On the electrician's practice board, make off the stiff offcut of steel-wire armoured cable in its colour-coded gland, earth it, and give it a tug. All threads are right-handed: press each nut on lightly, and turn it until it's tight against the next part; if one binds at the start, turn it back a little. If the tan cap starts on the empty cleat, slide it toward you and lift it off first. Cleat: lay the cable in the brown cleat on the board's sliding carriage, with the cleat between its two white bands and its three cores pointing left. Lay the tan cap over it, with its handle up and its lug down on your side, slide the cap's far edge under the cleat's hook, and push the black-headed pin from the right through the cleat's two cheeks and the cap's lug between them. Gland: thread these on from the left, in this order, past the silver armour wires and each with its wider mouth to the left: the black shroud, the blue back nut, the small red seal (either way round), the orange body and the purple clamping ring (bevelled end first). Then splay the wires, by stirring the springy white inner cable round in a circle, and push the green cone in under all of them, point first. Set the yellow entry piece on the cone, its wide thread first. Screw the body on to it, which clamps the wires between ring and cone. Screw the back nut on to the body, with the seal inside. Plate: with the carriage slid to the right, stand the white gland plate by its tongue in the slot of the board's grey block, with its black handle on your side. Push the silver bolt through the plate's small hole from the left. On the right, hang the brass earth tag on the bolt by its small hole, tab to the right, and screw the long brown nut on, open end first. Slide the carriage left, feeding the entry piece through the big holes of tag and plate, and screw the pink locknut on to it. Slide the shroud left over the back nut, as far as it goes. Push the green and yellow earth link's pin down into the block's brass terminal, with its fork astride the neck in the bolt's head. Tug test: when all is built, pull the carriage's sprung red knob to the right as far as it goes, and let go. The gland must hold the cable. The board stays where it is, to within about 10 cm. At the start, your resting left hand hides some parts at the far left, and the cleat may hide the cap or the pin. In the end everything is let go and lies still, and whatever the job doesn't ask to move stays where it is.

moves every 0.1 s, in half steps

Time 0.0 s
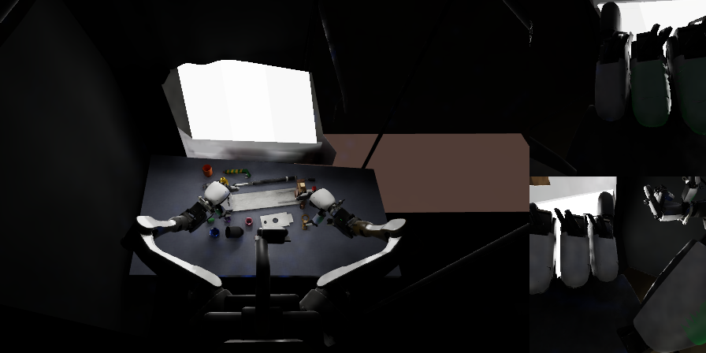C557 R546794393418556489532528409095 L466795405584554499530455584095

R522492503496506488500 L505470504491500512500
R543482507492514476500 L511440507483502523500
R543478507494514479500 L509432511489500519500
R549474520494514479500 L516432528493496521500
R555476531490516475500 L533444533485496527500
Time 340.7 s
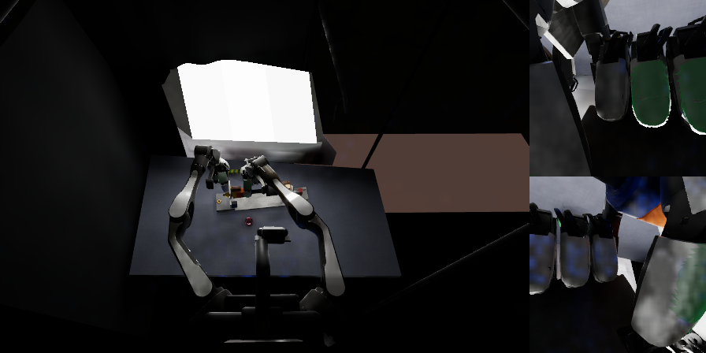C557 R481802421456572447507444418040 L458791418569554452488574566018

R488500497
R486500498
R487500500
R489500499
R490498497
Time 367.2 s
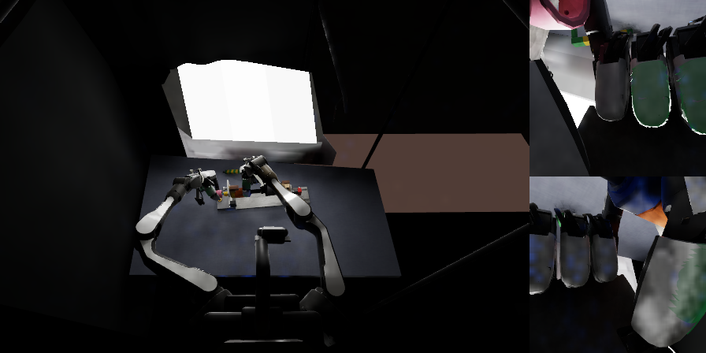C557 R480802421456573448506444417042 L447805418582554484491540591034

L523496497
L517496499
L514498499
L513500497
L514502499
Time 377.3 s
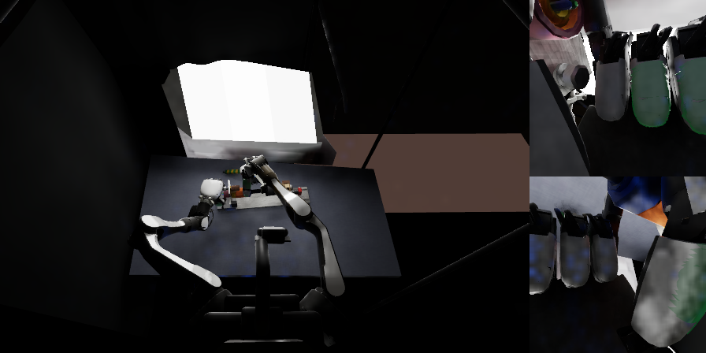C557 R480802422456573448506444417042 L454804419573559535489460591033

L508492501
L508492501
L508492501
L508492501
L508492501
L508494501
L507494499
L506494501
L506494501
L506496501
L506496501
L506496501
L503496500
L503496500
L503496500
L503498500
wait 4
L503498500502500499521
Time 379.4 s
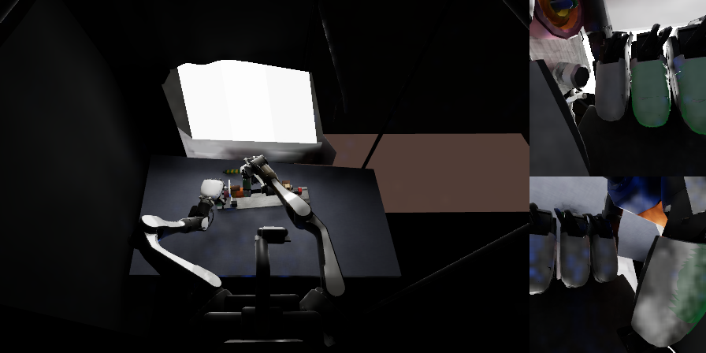C557 R481802422456573448505444417042 L455804419573559535489459591033

L503498500502500499521
L501498502500500500514
L477514503494494505509
L478514502495496506507
L480514500496496505505
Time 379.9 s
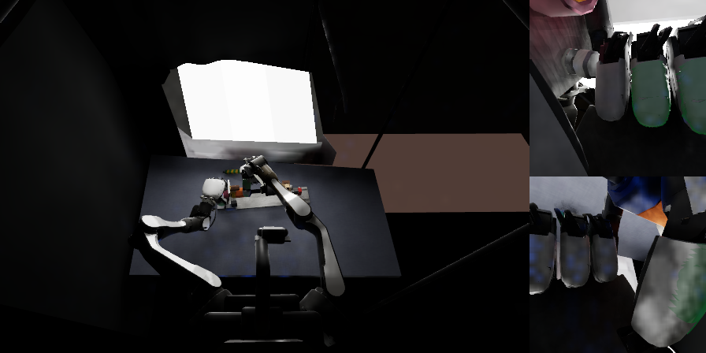C557 R480802422456573448506444417042 L458802419576555535489458590043

L482512499496496505505
L487508500
L488502501484498502500
L491498502468500502500
L492492503460500501500
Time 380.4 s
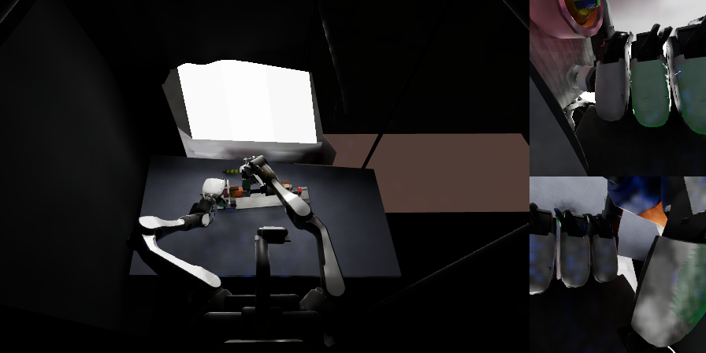C557 R480802422456573448506444417042 L457805418574561528490469595044

L494486505460500498500
L496488505462500497500
L496488508462498497500
L499486508478498494476
L507484509493498491476
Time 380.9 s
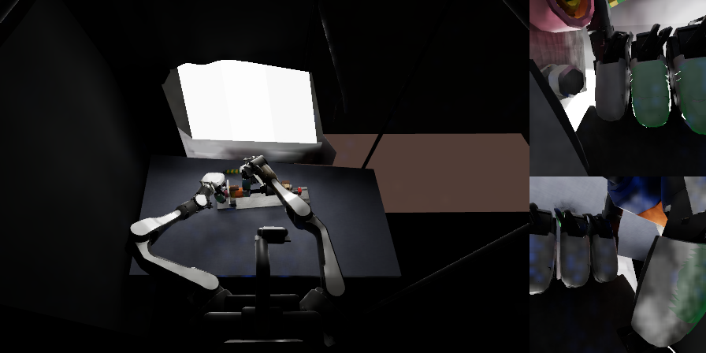C557 R480802422456573448506444417042 L456804419575566508490499599038

L501494504499500498483
L501498502500500500492
L500498500500500500493
L500500500500500500493
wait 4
L500500500517500502490
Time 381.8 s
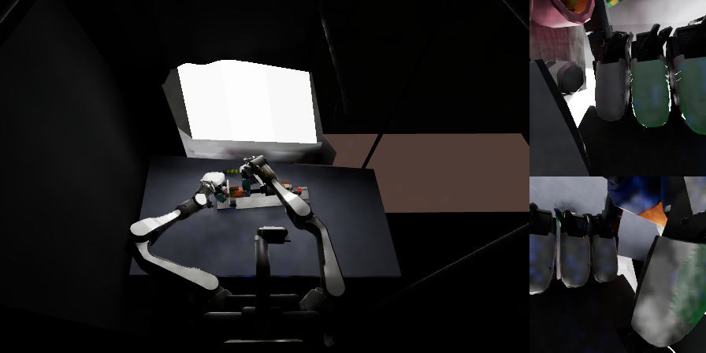C557 R480802422456573448506444417042 L456803419575566508490500599034

L500500500532500503490
L499500498543500507490
L500502497543500507490
L500502497543500507490
L500502497543500507490
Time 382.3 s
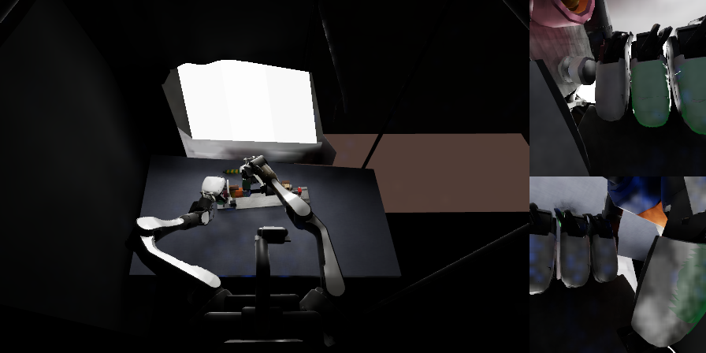C557 R480802422456573448506445417042 L456803419573562530491465593034

L500504497528500504490
L500504497511502501490
hold
hold
hold
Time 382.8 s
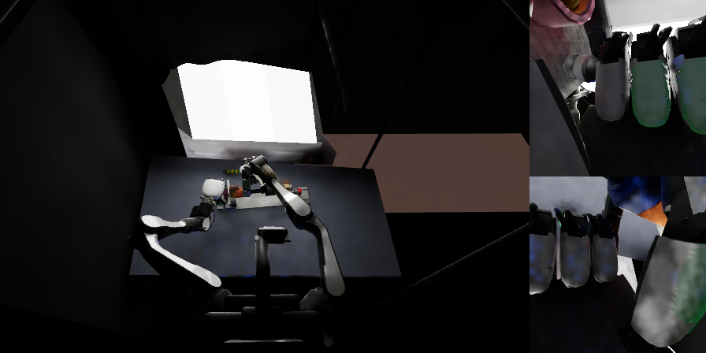C557 R480802422456573448506445417042 L456803419573559535491458590034

hold
L502500499500500500520
L502500499500500500520
L502500499500500500514
L498500501500500500509
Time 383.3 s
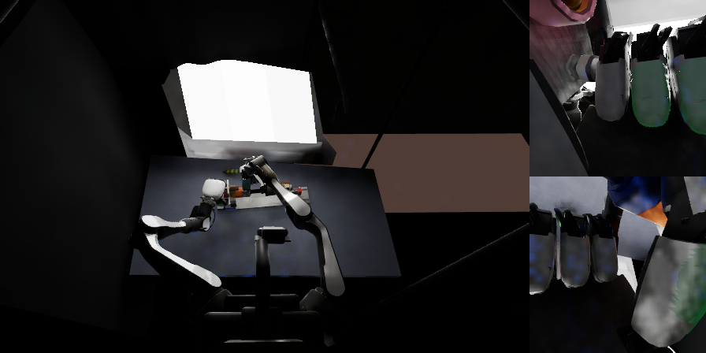C557 R480802422456573448506445417042 L457803419573559535492457590042

L498500501500498500506
L498500501500498500505
hold
hold
L497500500485500497500
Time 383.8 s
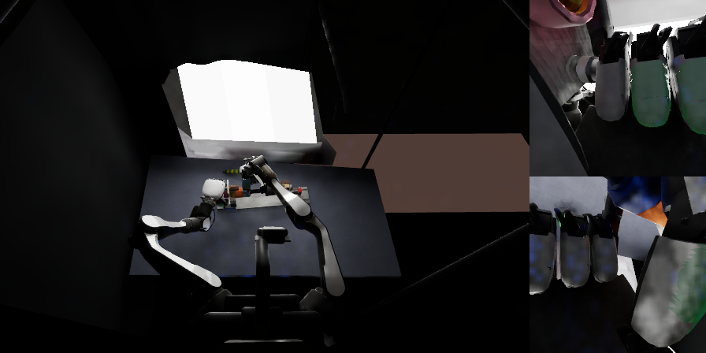C557 R480802422456573448506445417042 L457804419573560534491459591043

L497500500469500493500
L494496502464500493500
L491492505464500493500
L491492505464500493500
L491492505463500491500
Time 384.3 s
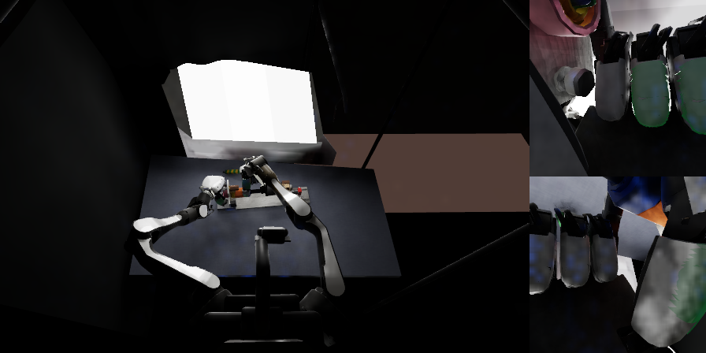C557 R480802422456573448506445417042 L456805418576563517490486599044

L494492505464500493500
L498490507464500493500
L505488506470500491500
L513486507476500488500
L516490505477500487500
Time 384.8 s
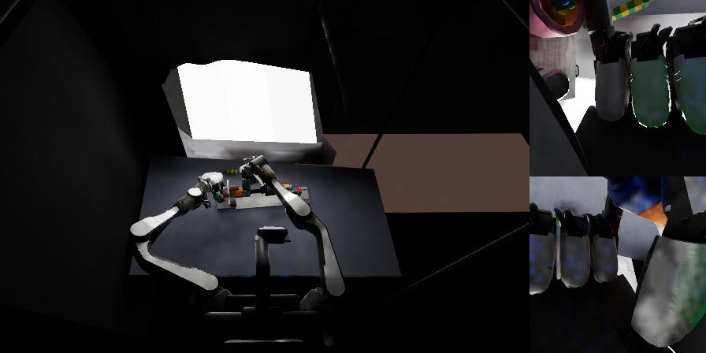C557 R480802422456573448506445417042 L453805418576565500490511599044

L515490506476498488500
L514490505467498487500
L514490505459498486500
L517490502465500487477
L520488500475502487477
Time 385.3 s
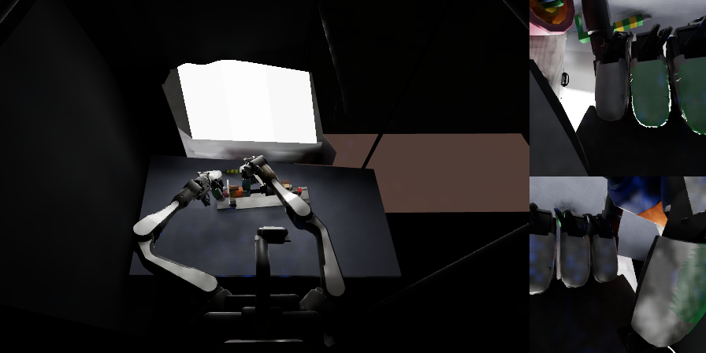C557 R480802422456573448506445417042 L452805418577563489489529595036

L524488499485502487484
L519490505494498489495
L519492505499500493500
L519492505
L519492505501500494500
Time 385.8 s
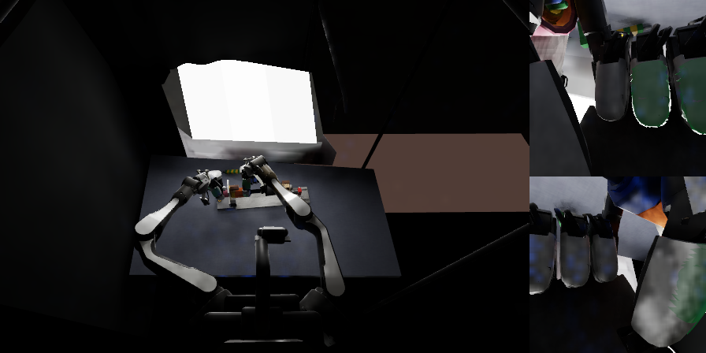C557 R480802422456573448506445417042 L452804418578561486490534593026

L519492505502500493500
L519494505502500493500
L515494503
L514494502
L512496503
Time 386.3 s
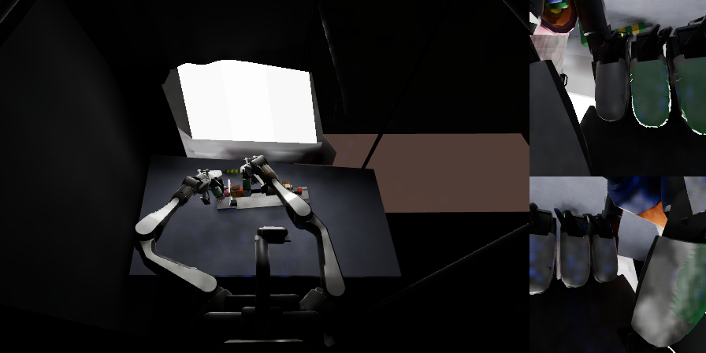C557 R481802422456573448505445417042 L453804418578560486490534593026

R496500498 L511496501
R496498498 L510496503
R495498496 L507496502
R494500495 L504498502
R495500496 L504498502
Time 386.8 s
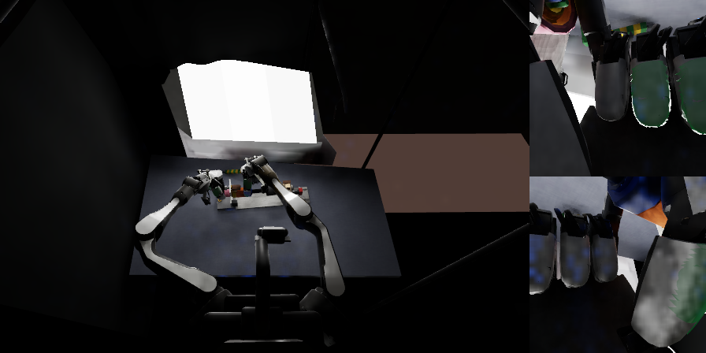C557 R481802422456574448505444417042 L453804418579560486490534593026

R495500496 L504498502
R495500496
R495500496
R495500496
R495500496
R496498498
R496498498
R496500498
R496500498
R496500498
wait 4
L502500499500500500521
L502500499500500500521
L502500499500500500516
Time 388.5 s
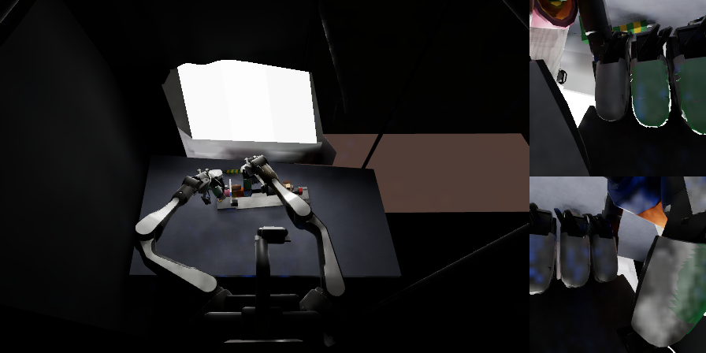C557 R481802422457574448505444417042 L454804419579559487490534594033

L500502497500502503510
L494508492498502507507
R505500504 L473518488494500512506
R505500504 L474518490496502511505
R505500504 L477512493496500508500
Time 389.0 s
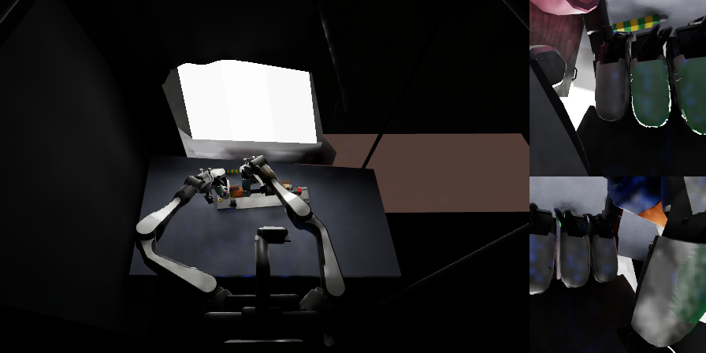C557 R480802422456573448506445417041 L457802419581557487492533594039

R505500504 L485508497502498503500
R505500504 L488502501509496498500
R504500502 L491502502507498499481
R504500502 L488502501504498502481
R504500502 L490500500501500502487
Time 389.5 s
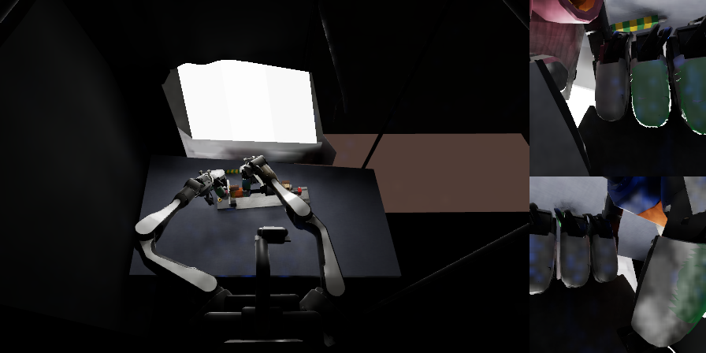C557 R480802422456573448506445417041 L458803419582556489491531595034

R504500502 L488500501501500502492
R504500502 L488500501501498502493
R504500502 L488500501501498502493
L491500502
L493500501
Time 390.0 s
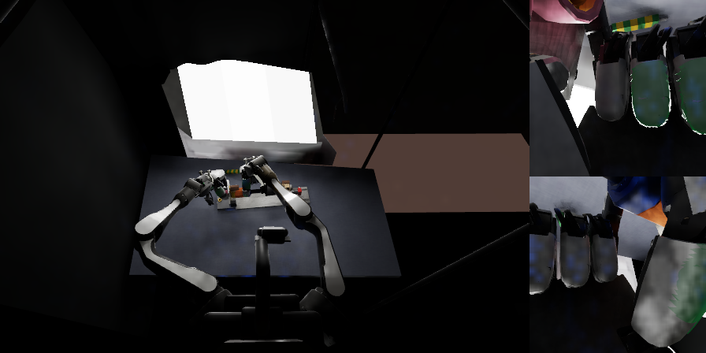C557 R480802422456573448506445417041 L458803419582556490491530595034

L494500502
L494500502
L496500501
hold
hold
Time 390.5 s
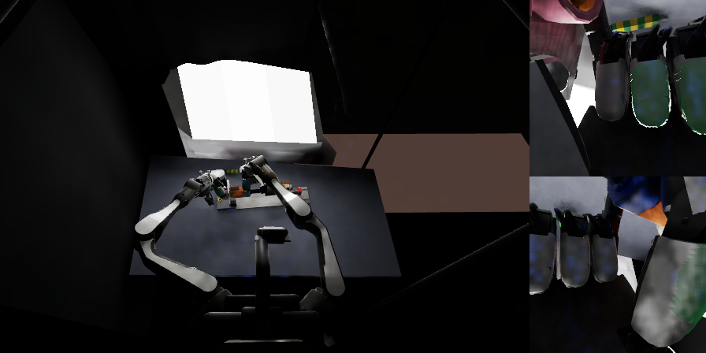C557 R480802422456573448506445417041 L458803419582556490491530595034

hold
L497500500510500503490
L498500501520500502490
L496502498522502506490
L496502498521506507490
L495502496518504507490
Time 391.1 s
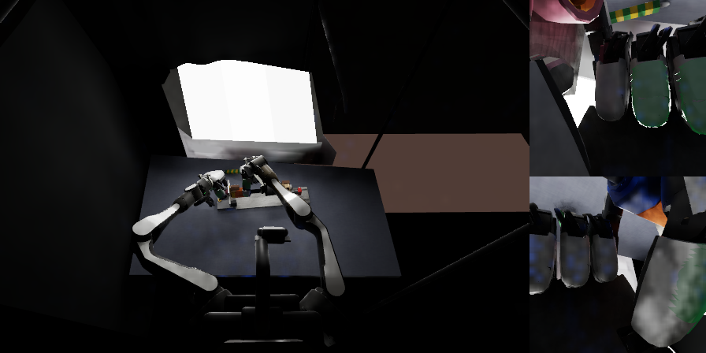C557 R480802422456573448506445417041 L458803419583556498489519598034

L495504496518504507490
L496504495526502508490
L498504497535502509490
L499502498546502510490
L499504498553504512490
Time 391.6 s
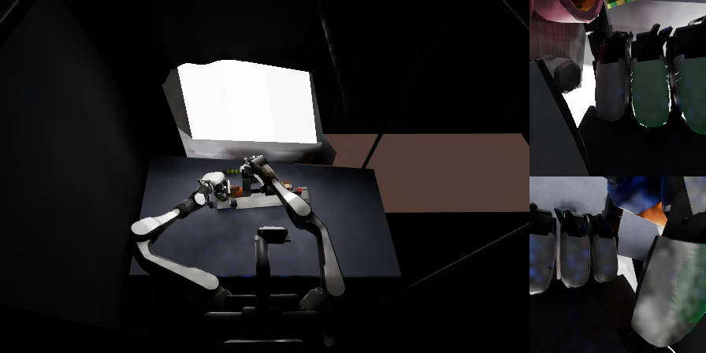C557 R480802422456573448506445417041 L458803419582557507488505599034

L498504497558504513490
L495506496553502512490
L496506498545498508490
L499508498542498505490
L497508500525498503490
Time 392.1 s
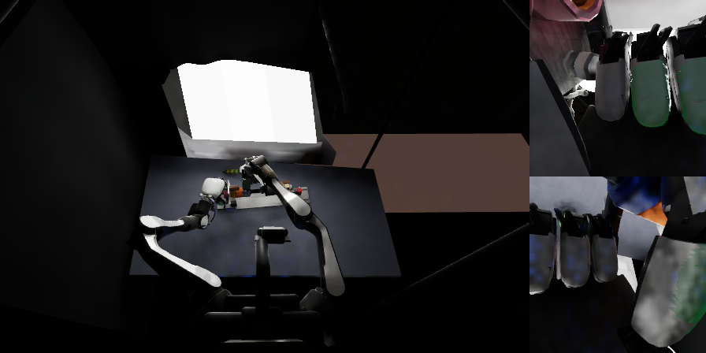C557 R480802422456573448506444417041 L458802419578554531491461592034

L497508500508496501490
L498508501
L496506501
L496506501
L496506501
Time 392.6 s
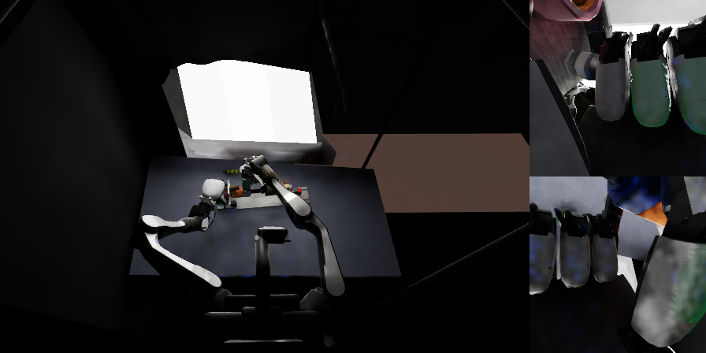C557 R480802422456573448506444417041 L458802419578553533490459591034

L496506501
L496506501
L496504501
L497504502
L497504502
L496504501
L496504501
L496504501
L497504500
L496504501
L496504501
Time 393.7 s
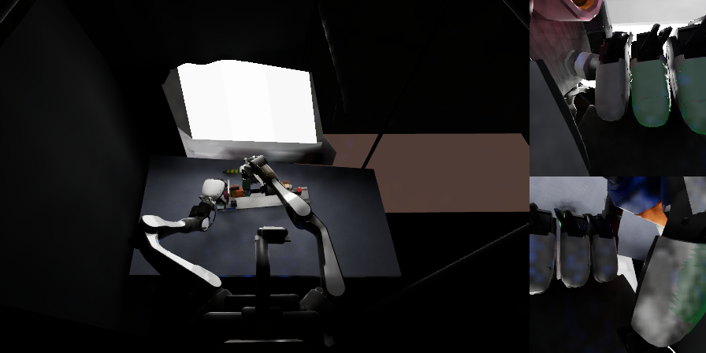C557 R480802422456573448506445417041 L458802419578553533490459590034

L497504500498500501518
L497504500498500501518
L496504501498500501512
L509494498502504499508
L513492497503504498506
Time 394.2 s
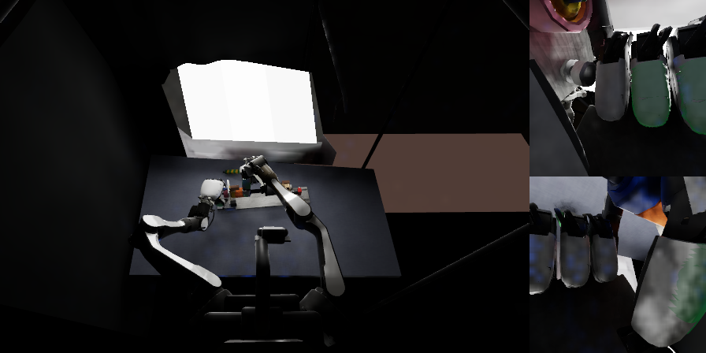C557 R480802422456573448506445417041 L456804419576555534489460591041

L509494498500502497505
L504496499
L504498499
L500498500486500498500
L500500500469502496500
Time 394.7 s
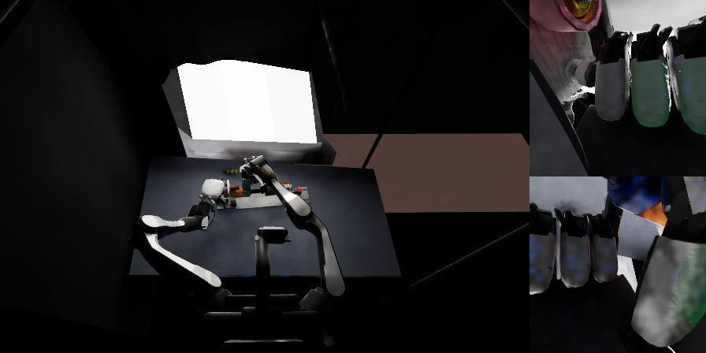C557 R480802422456573448506445417041 L457804418578556529490466593042

L497494502461502495500
L492492503459500496500
L492492503459500496500
L495492504461500495500
L498490504476500496480
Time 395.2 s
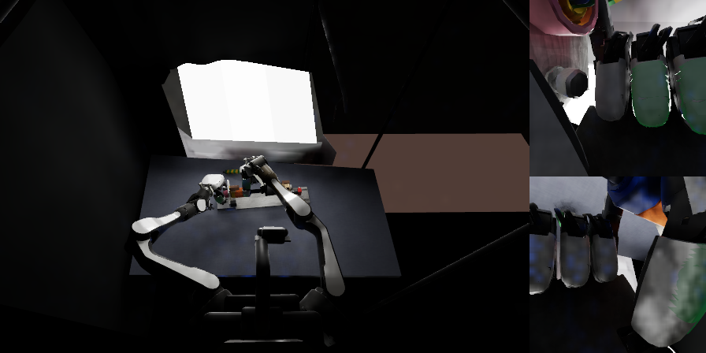C557 R480802422456573448506445417041 L456804418579561509490498599041

L502490506492500493480
L500496503500500497486
L498500501500500500494
L500500500500500500494
L500500500500500500494
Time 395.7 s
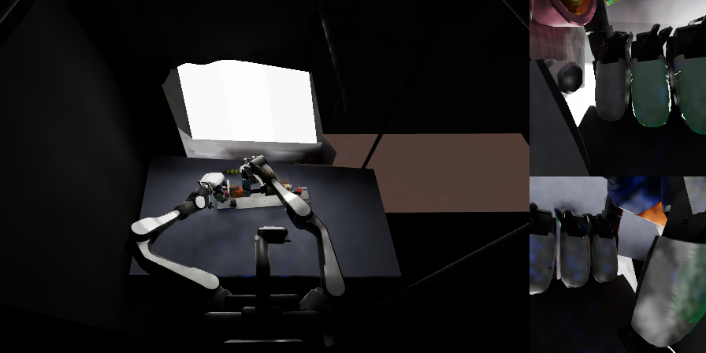C557 R480802422456573448506445417041 L457803419580560508490500600034

L500500500500500500504
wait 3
L500500500514498502500
L500500500528498504500
L500500500536498505500
L499502498539500505500
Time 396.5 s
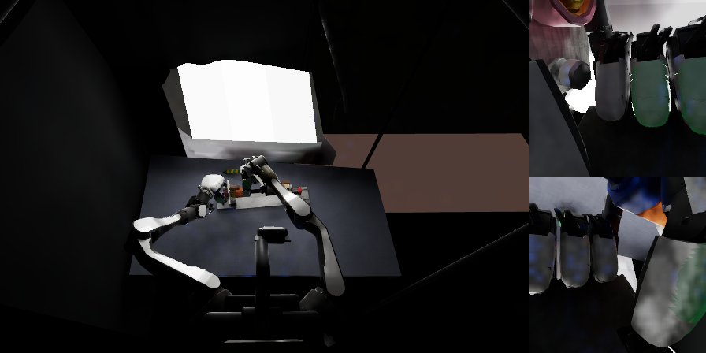C557 R480802422456573448506445417041 L457803419579559519490482598034

L499502498539500505500
L500502497538498503500
L503504498522498503500
L503504498508500501500
hold
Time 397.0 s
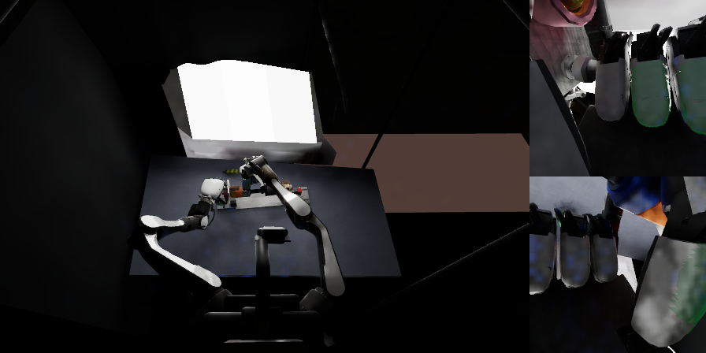C557 R480802422456573448506445417041 L457803419577555531489463592034

hold
hold
L500500500500500500518
L500500500500500500518
L500498500500500500511
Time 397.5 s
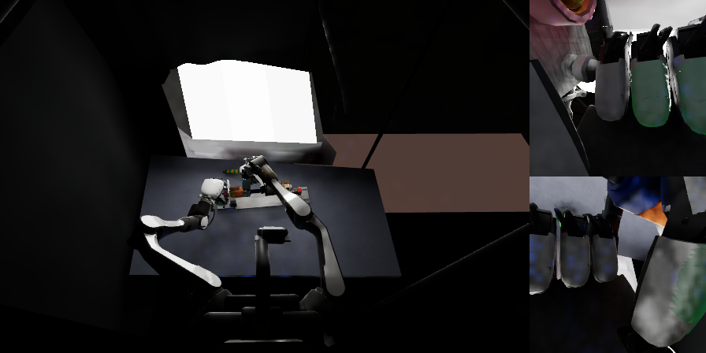C557 R480802422456573448506445417041 L457803419577555531490463592038

L500500500500500500508
L500500500500500500506
L500500500500500500505
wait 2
L500500500487500500500
L500500500473500498500
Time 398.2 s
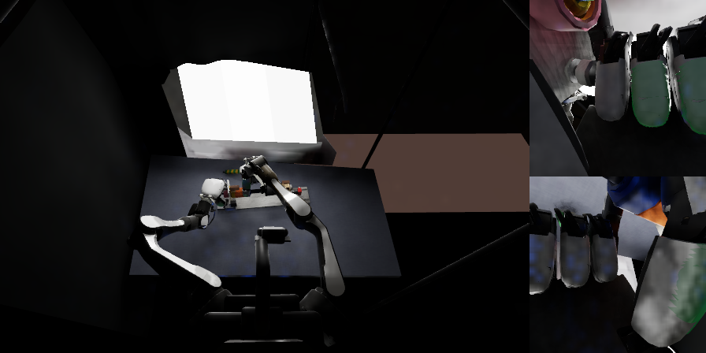C557 R480802422456573448506445417041 L457804418577556529490465593042

L497496502468500497500
L495492504468500497500
L495492504468500497500
L497492502469500496500
L498492504469500496500
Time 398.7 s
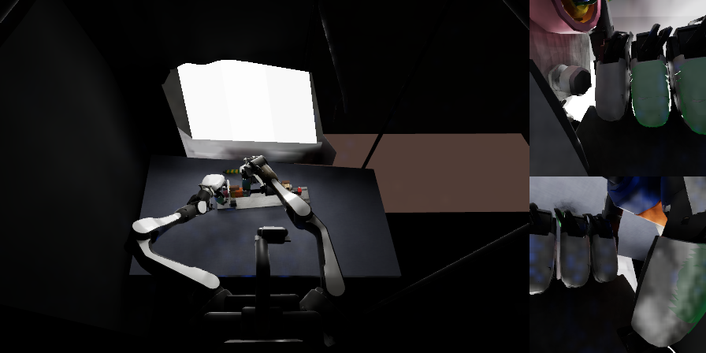C557 R480802422456573448506445417041 L457804418578561512490493599042

L501492504468500495500
L505490506481500492479
L512488506493500491479
L504496502499500498486
L504500499499500498493
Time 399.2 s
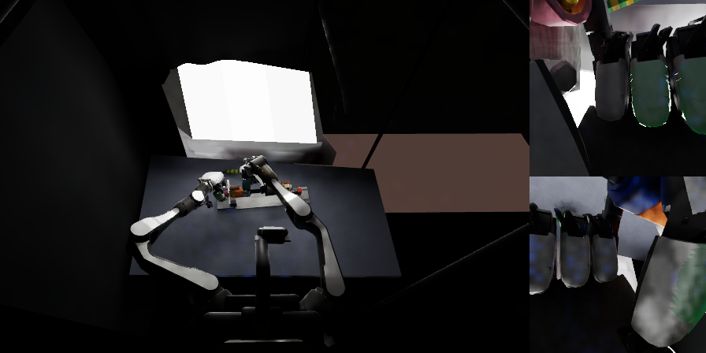C557 R480802422456573448506445417041 L456803419579562504490507599034

L504500499500500497493
L503500500502500499493
hold
hold
hold
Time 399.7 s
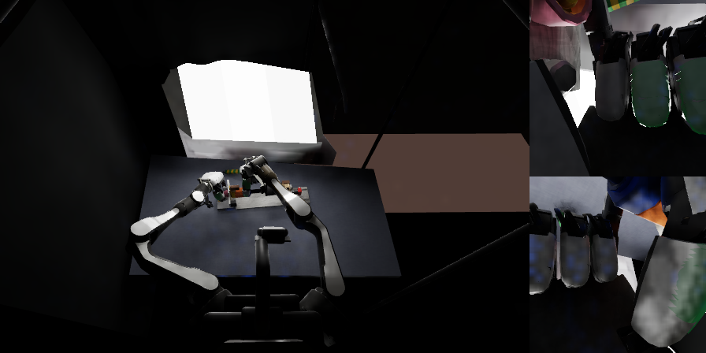C557 R480802422456573448506445417041 L456803419579561504489506599034

hold
L503500500514500502490
L503500500528500504490
L500500497535500506490
L499500498536500505490
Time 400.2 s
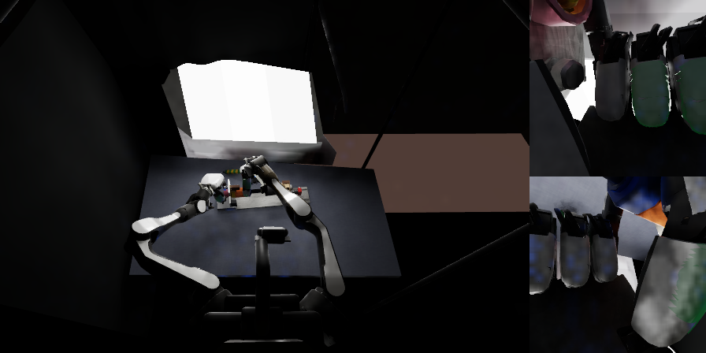C557 R480802422456573448506445417041 L456803419578561513489492599034

L500500497536500505490
L499502498539498505490
L500502497539498505490
L500502497538500503490
L500502497522500503490
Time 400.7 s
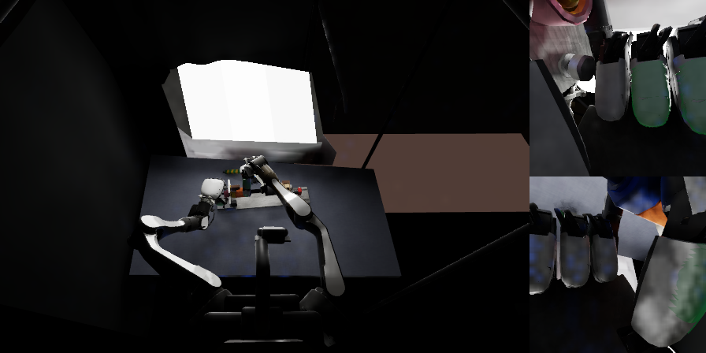C557 R480802422456573448506445417041 L456803419576556534489460591034

L502502499508500501490
hold
L502502499501502502504
hold
L502502499501502502523
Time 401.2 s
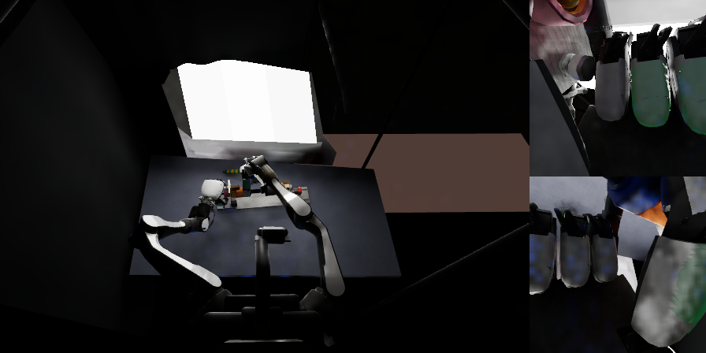C557 R480802422456573448506445417041 L456803419576555535489458590035

L502502499500502500523
L502502499500500500516
L498500501500500500511
L498498501500500500507
L496498501500498500506
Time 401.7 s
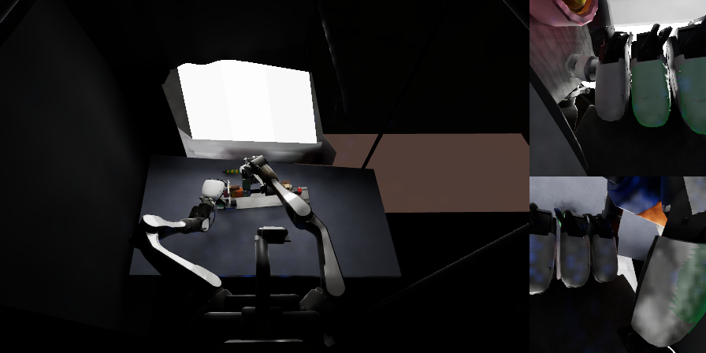C557 R480802422456573448506445417041 L457803419576555534490457590047

L496498501500498500505
hold
hold
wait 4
L500500500486500501500
L500500500472502499500
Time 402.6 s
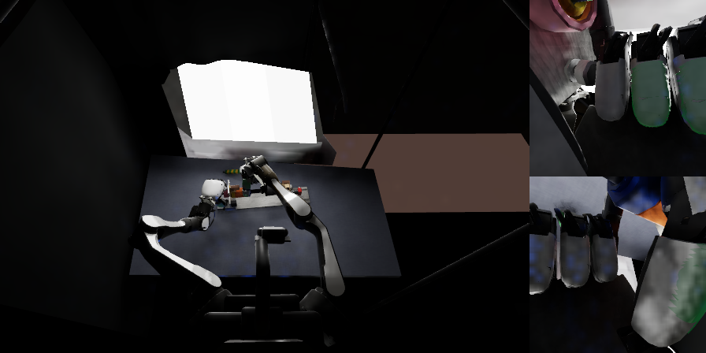C557 R480802422456573448506445417041 L457804418576558531490464593048

L501494502465502497500
L496490505466500499500
L498488507466500499500
L501488507466500496500
L502488506467500493500
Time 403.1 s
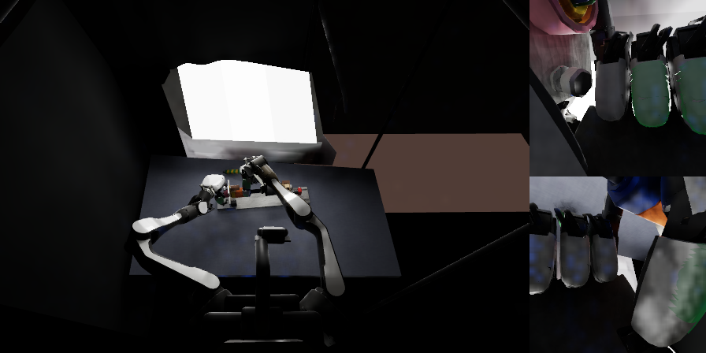C557 R480802422456573448506445417041 L456804418576564512490493599048

L504490505465500491500
L506490505479500493500
L513488507493498491500
L510496503
L507500499
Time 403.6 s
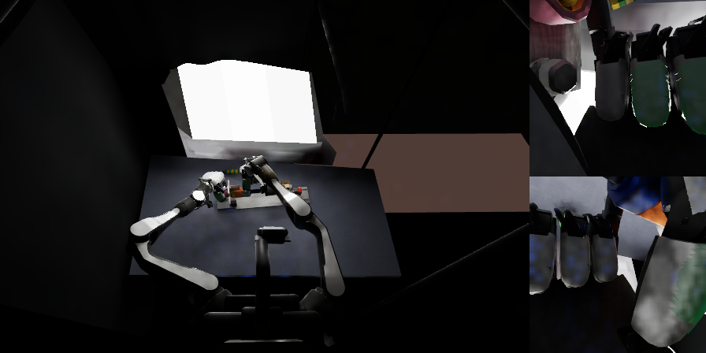C557 R480802422456573448506445417041 L456803419578563505489506599048

L506500501
L503500500
hold
hold
hold
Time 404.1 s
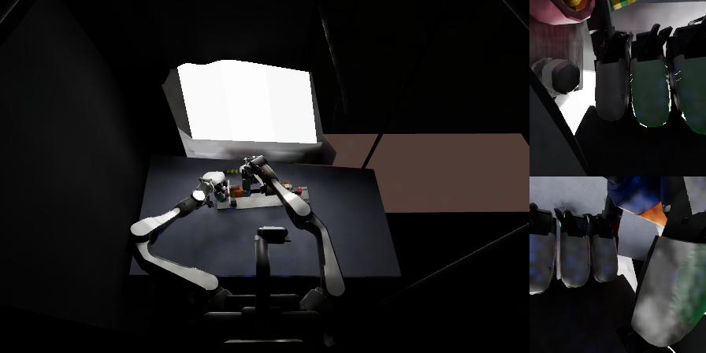C557 R480802422456573448506445417041 L457803419578563504490506599048

hold
L500500500500500500474
L500500500500500500474
L500500500500500500481
L500500500500500500493
